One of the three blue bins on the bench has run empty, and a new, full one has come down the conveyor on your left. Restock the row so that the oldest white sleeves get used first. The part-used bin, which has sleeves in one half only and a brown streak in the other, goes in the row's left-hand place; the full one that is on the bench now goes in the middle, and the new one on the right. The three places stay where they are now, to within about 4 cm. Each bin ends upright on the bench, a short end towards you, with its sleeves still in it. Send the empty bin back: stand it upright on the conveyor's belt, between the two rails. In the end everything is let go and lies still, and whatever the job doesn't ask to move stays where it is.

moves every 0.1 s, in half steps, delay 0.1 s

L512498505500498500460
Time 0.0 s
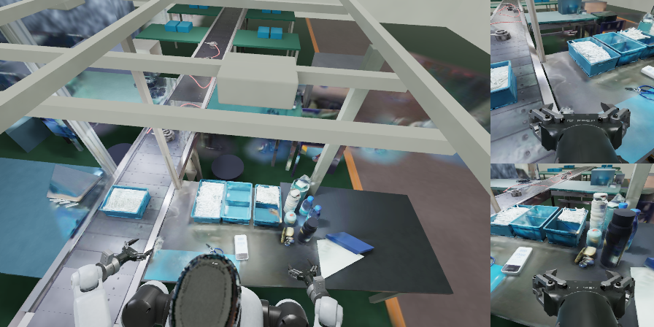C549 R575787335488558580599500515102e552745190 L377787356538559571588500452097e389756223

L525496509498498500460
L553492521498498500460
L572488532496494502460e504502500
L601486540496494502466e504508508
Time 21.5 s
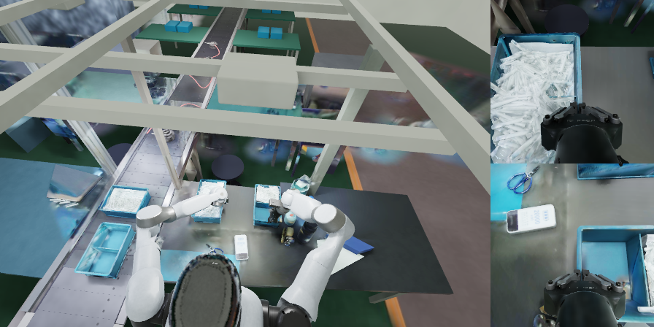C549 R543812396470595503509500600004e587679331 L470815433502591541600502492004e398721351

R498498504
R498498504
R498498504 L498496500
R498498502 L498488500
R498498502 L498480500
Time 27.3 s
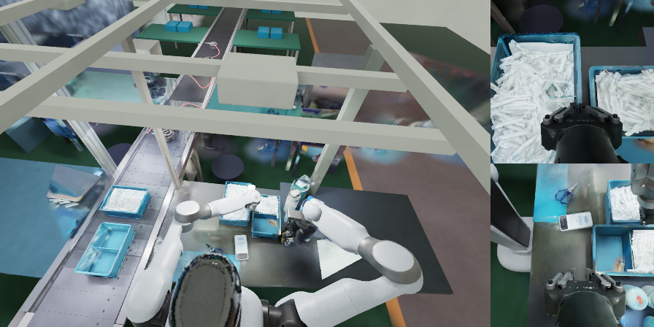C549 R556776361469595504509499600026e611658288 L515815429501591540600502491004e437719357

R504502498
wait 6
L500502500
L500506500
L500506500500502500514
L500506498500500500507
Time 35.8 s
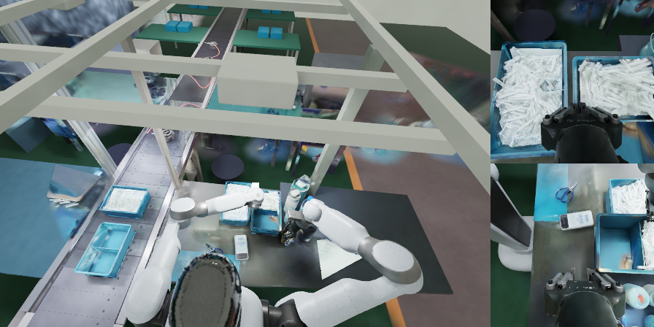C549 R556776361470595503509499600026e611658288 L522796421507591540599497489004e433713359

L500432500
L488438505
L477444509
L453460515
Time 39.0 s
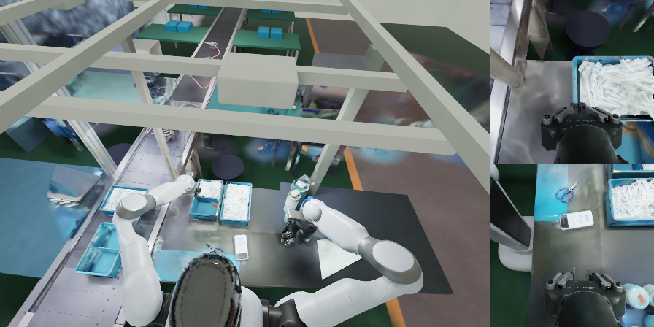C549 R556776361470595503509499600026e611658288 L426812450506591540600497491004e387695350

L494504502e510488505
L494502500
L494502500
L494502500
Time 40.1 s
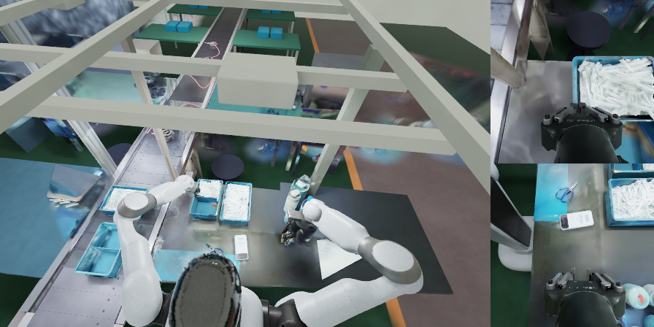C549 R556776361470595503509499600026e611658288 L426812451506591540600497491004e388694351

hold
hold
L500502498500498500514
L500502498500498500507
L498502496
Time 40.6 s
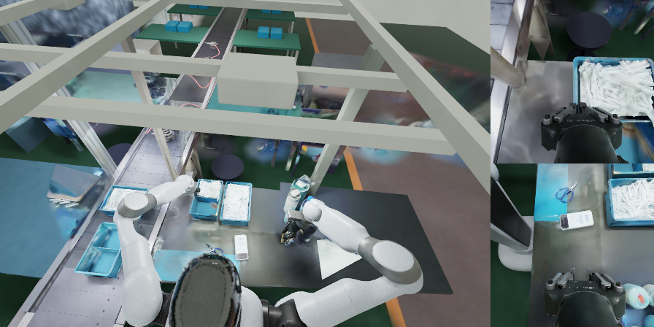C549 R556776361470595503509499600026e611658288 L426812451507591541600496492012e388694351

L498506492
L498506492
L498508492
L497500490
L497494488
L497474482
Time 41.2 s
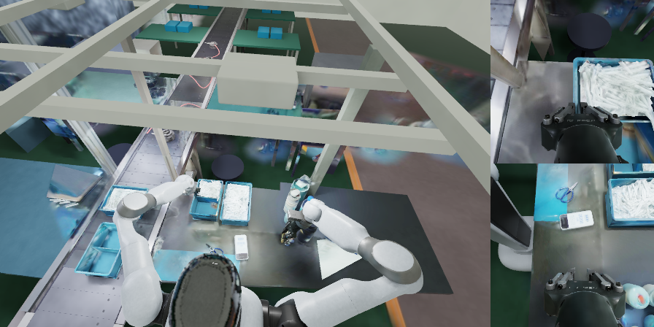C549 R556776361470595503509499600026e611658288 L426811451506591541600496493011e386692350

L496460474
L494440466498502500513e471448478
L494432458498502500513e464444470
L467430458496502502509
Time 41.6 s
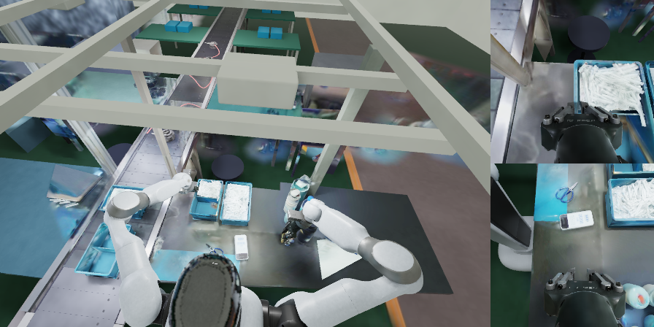C549 R556776361470595503509499600026e611658288 L423796445506591541600496493022e379684344

L451440455494502502500
L418454463494502504500
L400468466492502504500
L382482467490500503500
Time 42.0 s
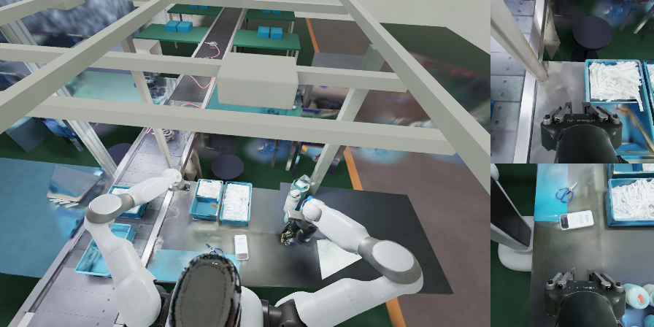C549 R556776361470595503509499600026e611658288 L409787438505593537600498492023e373675337

L376486471490502503500e517414483
L360490472490502507500e530418492
L356496472490500509500
L358506470490498509500
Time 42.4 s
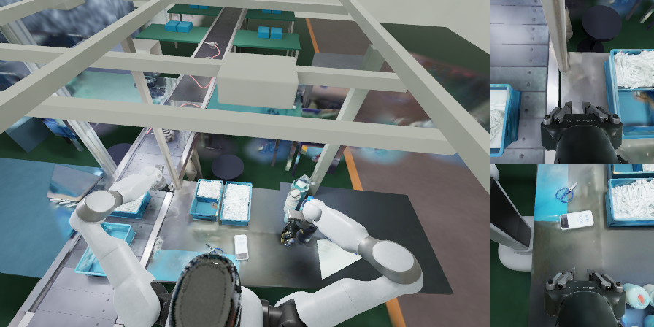C549 R556776361470595503509499600026e611658288 L384785433505595531599498490023e373665334

L364508472490500507500
L364514472490500507500e509506512
L362520474490500507500
L378526475492500504500
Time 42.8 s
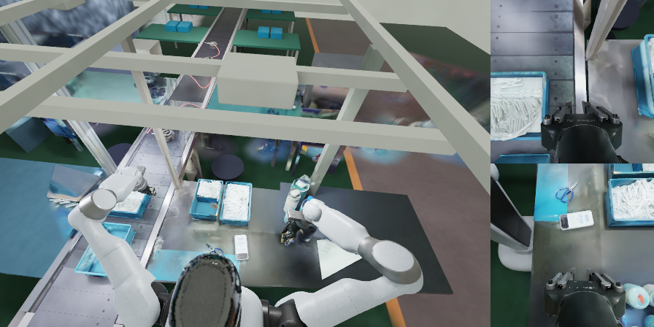C549 R556776361470595503509499600026e611658288 L356788427502597524599500488023e374666335

L393524478494498504500
L425520484494498504500
L451514491
L476508493
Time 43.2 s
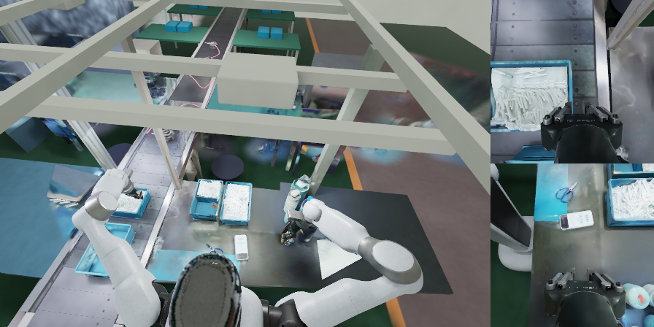C549 R556776361470595503509499600026e611658288 L343791425501598522599502489023e373671336

L488506495
L496504494e508498506
L498504494
L498504494
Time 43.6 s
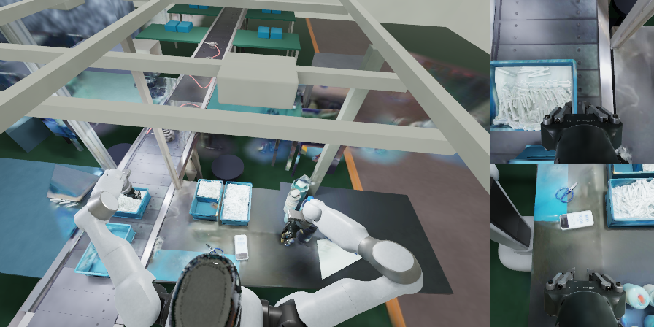C549 R556776361470595503509499600026e611658288 L342791425500598522599502489023e374672337

L500504494
L500504494
L500504496
hold
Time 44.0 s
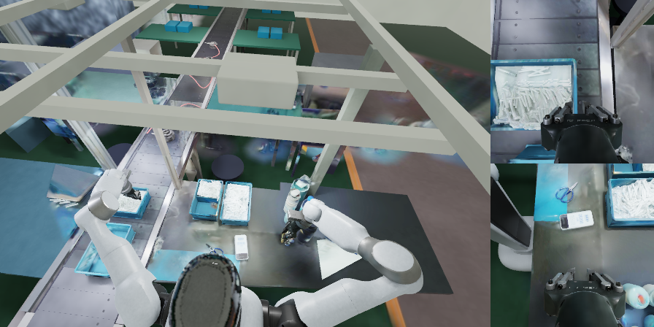C549 R556776361470595503509499600026e611658288 L342792424500598521599502489023e374672337

L500502496
L500502496
L500502496
L498504496
L498504496
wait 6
L498508502
L496518506
L499534512
L497544518
L497544516
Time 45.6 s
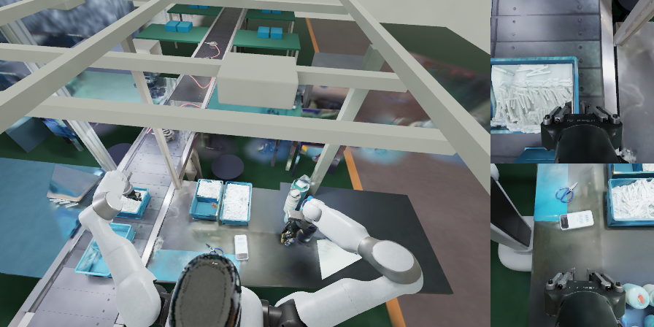C549 R556776361470595503509499600026e611658288 L341799425500598521599502489023e375677340

L497538516
L501526514
L501520510
L502512508502500500485
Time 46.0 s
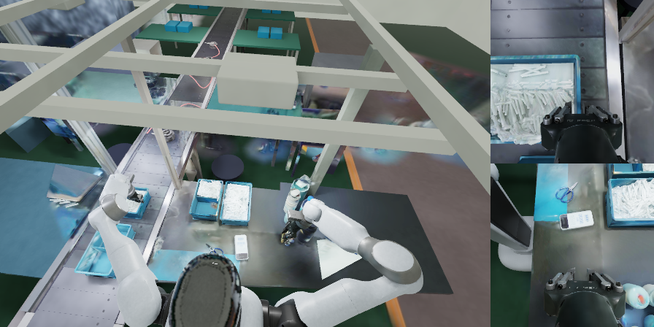C549 R556776361470595503509499600026e611658288 L340805427500598521599502489023e377684343

L502512508500500500485
L502512506500500500489e513514511
L502514506
L498518506
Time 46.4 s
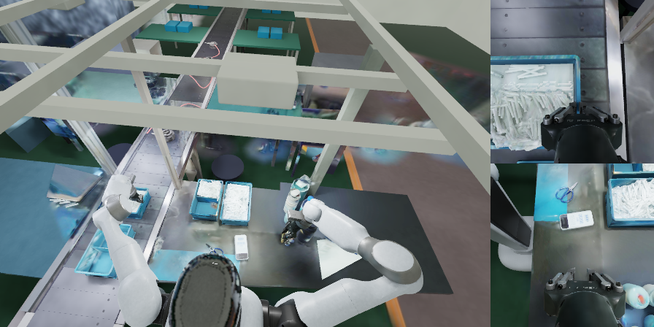C549 R556776361470595503509499600026e611658288 L341808428500598521599502489006e378688344

L500526508
L503528510
L503526510
L503518510
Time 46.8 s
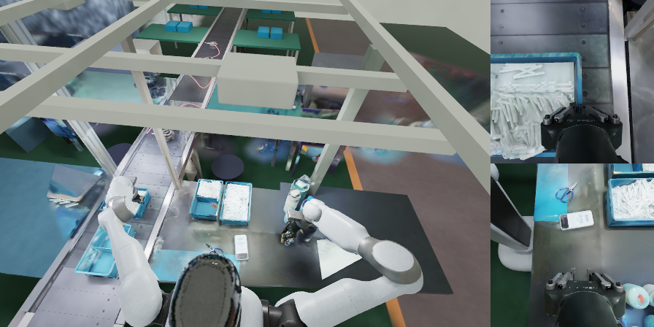C549 R556776361470595503509499600026e611658288 L341814429500598521599502490006e380693346

L500512508
L500506504500500500494
L500502502500500500494
L500502502500500500495
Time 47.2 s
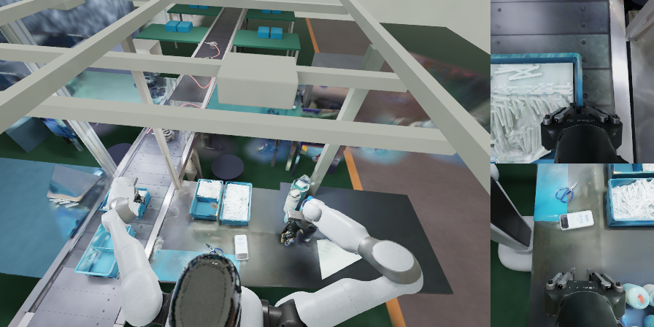C549 R556776361470595503509499600026e611658288 L341815430500598521599502490005e380696346

L500502500
L500500500
L500494500
L500488500
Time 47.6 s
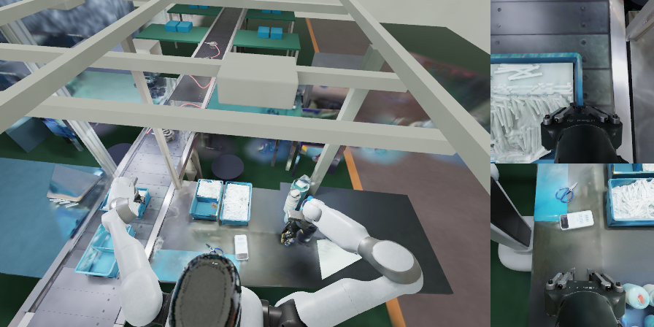C549 R556776361470595503509499600026e611658288 L341815429501598521599501490004e380695346

L498472502
L494456506
L493456512
L493466510
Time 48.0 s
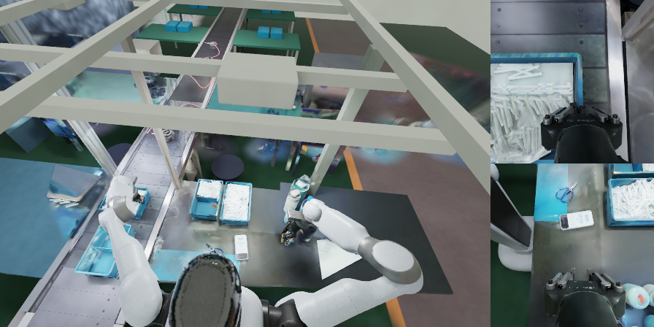C549 R556776361470595503509499600026e611658288 L342810429501598520599501489004e380692346

L492482506
L492486508
L495488510
L495488510
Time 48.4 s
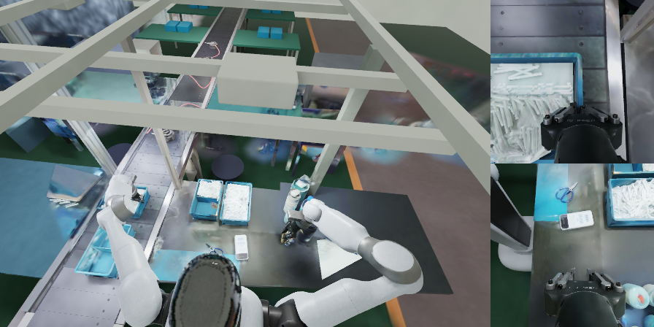C549 R556776361470595503509499600026e611658288 L342810428501598520599501490004e379690345

L493488510
L493488510
L494490508
L494492508
L494492508
L494492508
L494492508
L494494506
L496494506
L496494506
L502490506
L506484506
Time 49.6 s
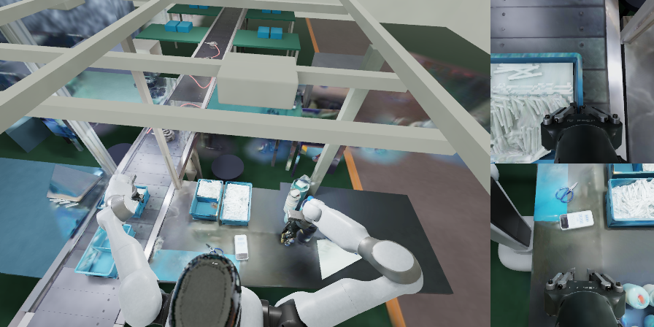C549 R556776361470595503509499600026e611658288 L342809429501598520599501490004e379688345

L520474505
L530468502502502502496
L548460495502508500496
L557456487500512500496
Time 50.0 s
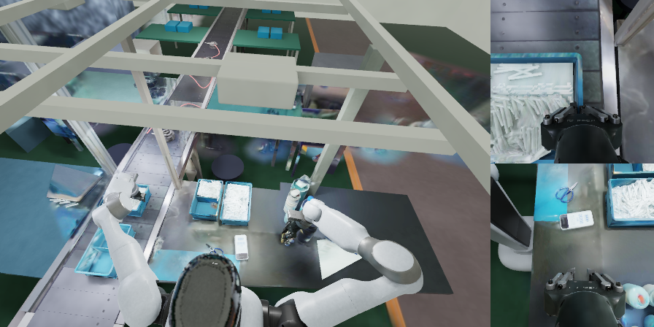C549 R556776361470595503509499600026e611658288 L349802428501598521599502486004e379677342

L565450474500518500496
L570448466500524500496
L573448452500530498496
L575450439500536500496
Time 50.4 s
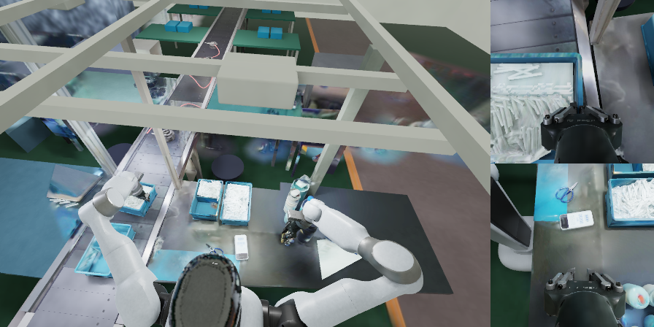C549 R556776361470595503509499600026e611658288 L360793421504598520596502471004e377664336

L576452429500540498496e468432430
L578456423500544498496e463444424
L580462425502544496496
L582466425502546498496
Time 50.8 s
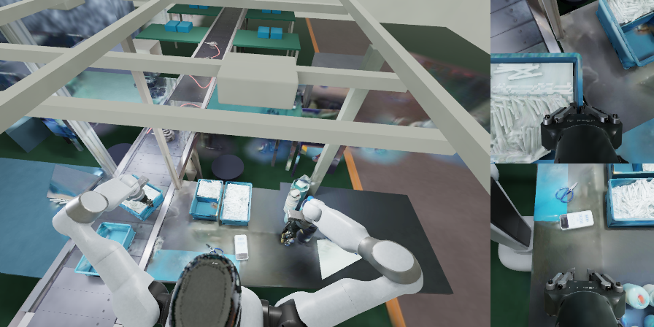C549 R556776361470595503509499600026e611658288 L374785406509598518583502444004e372652324

L574474424500548498496
L572480424500548498496e466486440
L566486430500548500496e456502440
L570490438502548496496
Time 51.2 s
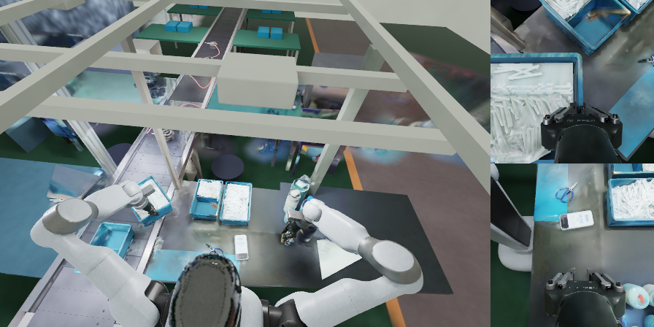C549 R556776361470595503509499600026e611658288 L385782389514598513559502419004e369646313

L571490446502548496496
L559492444502548500496e476506467
L555494447500548500496e468518468
L564494456502548496496
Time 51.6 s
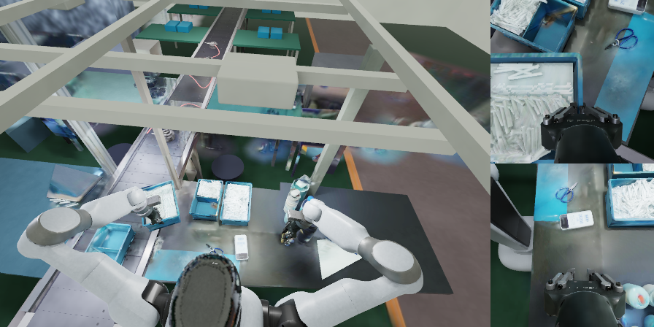C549 R556776361470595503509499600026e611658288 L398782375519598506523501403004e364647307

R496498500502496500500 L560492464502548496496
R492496502502490500500 L554492465502548498496e488512493
R482490503504476498500 L552494469502548500496e484520495
R478486505506468494500 L558492472502548498496
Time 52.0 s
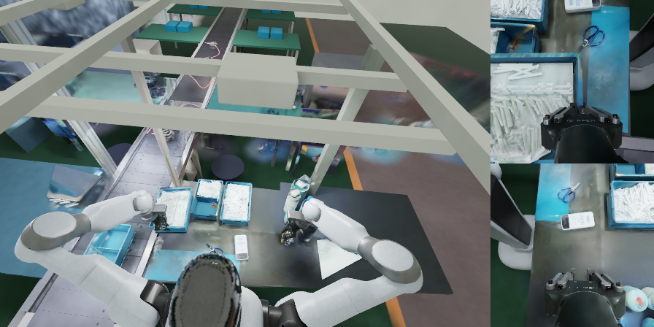C549 R555775361470595502500497600026e610657290 L407782368520598500492501400004e363649306

R470484506506458494500 L561492478502550498496
R464482504506452494500 L557494479500548498496e503510520
R464480508508450492500 L557496485500548498496e504514526
R462480508508450492500 L562496490502548498496
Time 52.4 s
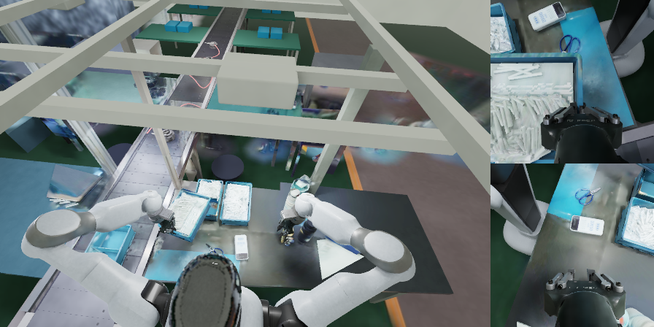C549 R547771363476597498463493593026e604652297 L419781363519598492454501411004e365649311

R462480508508450492500 L562494494502548498496
R464480506508450492500e476492529 L564494494502548498496
R462480506508450494500e478494527 L566496500502548500496
R460480506506448494500 L570496504500548498496
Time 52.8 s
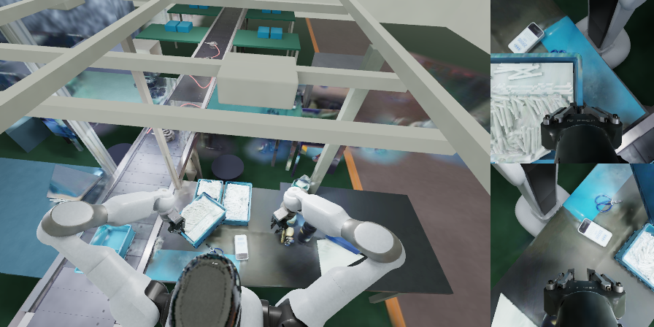C549 R541767364482598496435491576026e598649302 L429781361515598486429501429004e371649319

R462480508508448492500 L575496508500548498496e541508554
R463480510508450492500 L575496514502548498496e541512554
R462480506508450494500 L583494513502548498496
R462480506508450494500 L583494515502548498496
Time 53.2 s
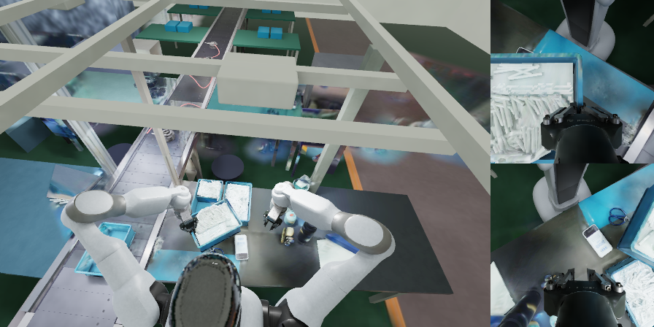C549 R534763365489599496412492546026e592646307 L443781362509598481409501459004e382650330

R460480506508450494500 L585496517502546498496
R460480506508450492500 L587496519500544496496e559520551
R464482504506456494500e489510521 L577494517500536496496e545526541
R468486502504462496500e499516518 L565494516502528498496
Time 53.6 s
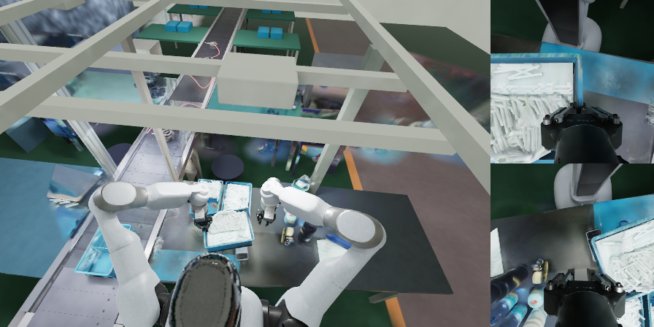C549 R526758367496600499400496509026e588644310 L459781365503598479400501492004e395651340

R478492501502474498500 L547496511502520498496
R486494501502484498500 L534496506500514498496
R492498500502492498500 L518496505e500514508
R496502500 L514494503e492512504
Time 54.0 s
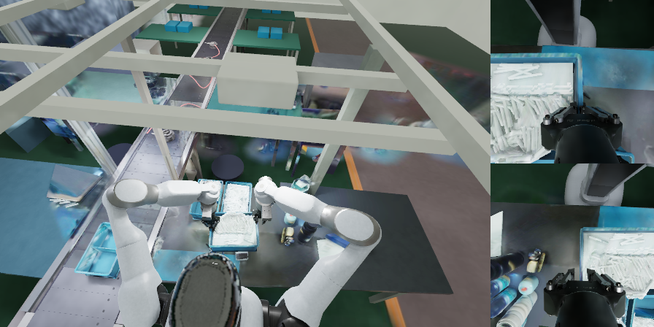C549 R524757367498600500400498499026e587646312 L463781366501598479400501500004e399653344

Re506508504 L510496501
L508496502
L508494502
L508494500
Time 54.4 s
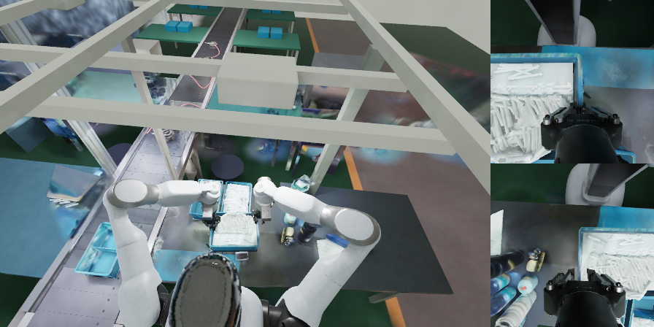C549 R523757367498600500400498498026e588647313 L464781366501598479400501500004e399654344

L508494500
L508494500
R498508500 L508494500
R498518500 L508494500
R494536502 L508496500
R494548502498500498500 L504498500
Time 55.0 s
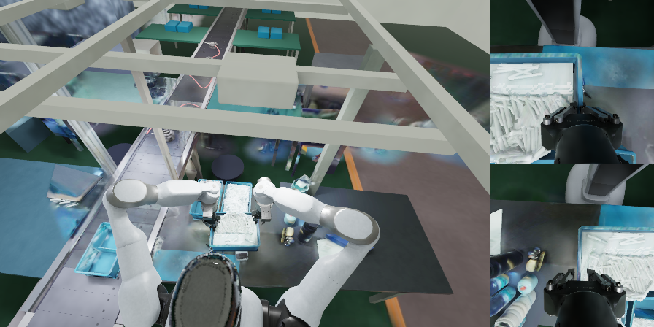C549 R523760368498600501400498499026e587648315 L464781366501598479400502500004e399654344

R496550500
R498546500e501532524
R500534500e507530518
R498524498
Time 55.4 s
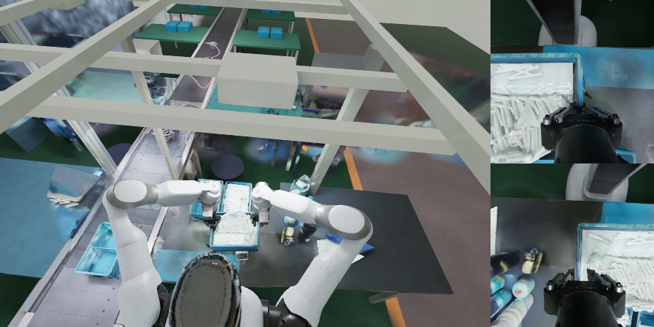C549 R523770368499600500400499499026e587653319 L464781366502598479400502500004e399654344

R498516500500500500483
R498514500500500500483
R498514500500500500488
R498518498
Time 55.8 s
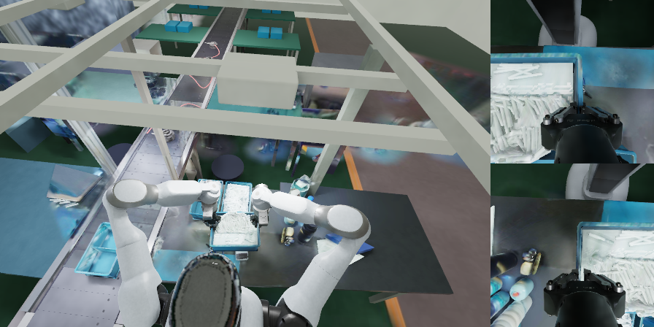C549 R523772369499600500400499499008e587656320 L464781366502598479400502500004e399654344

R498524498
R498526496
R498520496
R498516496
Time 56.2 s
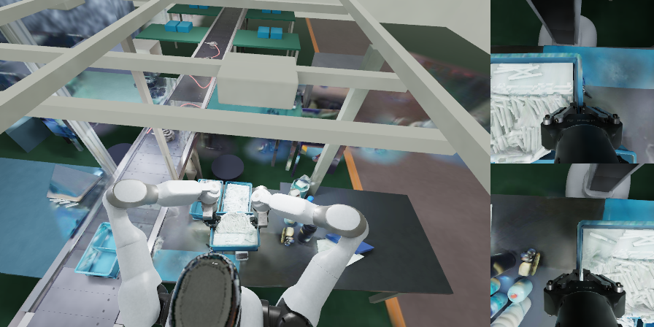C549 R523776368499600500400499499007e587657322 L464781366502598479400502500004e399654344

R498516498
R496516496
R496514496
R496512498
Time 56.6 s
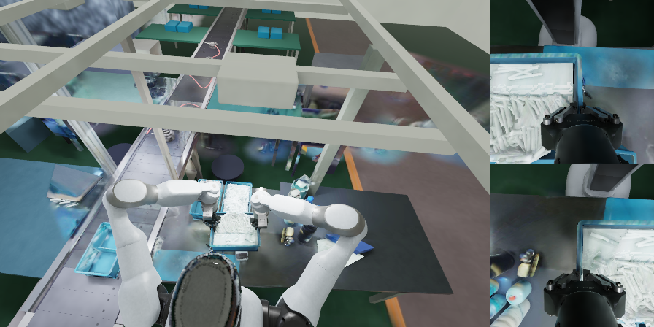C549 R523778368500600500400500499007e587659323 L464781366502598479400502500005e399654344

R496512498
R496514498
R496510496500500500493
R496506496500500500493
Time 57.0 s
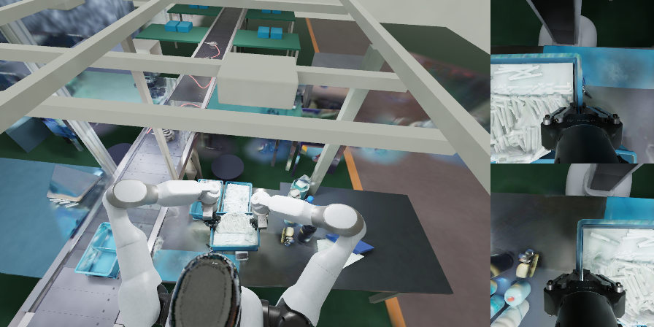C549 R523780369500600501400500499004e587660323 L464781366502598479400502500005e399654344

R494502496e504508502
R494502496e504508502
R494502496
R496502496
